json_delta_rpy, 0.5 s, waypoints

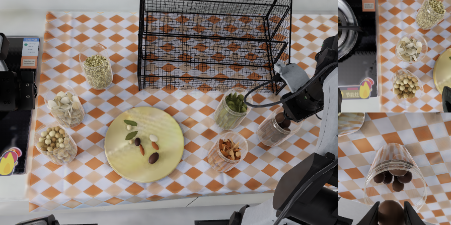R 279 -359 166, 3 -2 -100, 43 -90 3, 24. L 275 270 298, 44 -2 -90, 0 -100 2, 98. Camera -2 6 878, 37 -8 -93, -3 -100 7

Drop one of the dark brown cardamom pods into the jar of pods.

{"right": {"position": {"x": -1.4, "y": 0.1, "z": -0.5}, "rotation": {"roll": 0.0, "pitch": 0.5, "yaw": 0.0}, "grip": 0.40}, "left": {"position": {"x": 0.0, "y": 0.0, "z": 0.1}}}
